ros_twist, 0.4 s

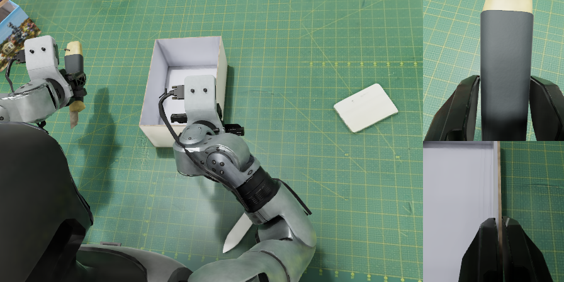R 338 -59 90, 79 2 -62, 3 -100 0, 2. L 381 220 124, 72 15 -68, 20 -98 -1, 31. Camera 8 -199 694, 39 20 -90, 11 -98 -17

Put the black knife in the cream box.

right_twist: {linear: {x: 0.000, y: -0.002, z: -0.005}, angular: {x: 0.00, y: 0.01, z: 0.01}}
right_gripper: {position: 0.027}
left_twist: {linear: {x: 0.000, y: 0.000, z: 0.000}, angular: {x: 0.00, y: 0.00, z: 0.00}}
left_gripper: {position: 0.005}
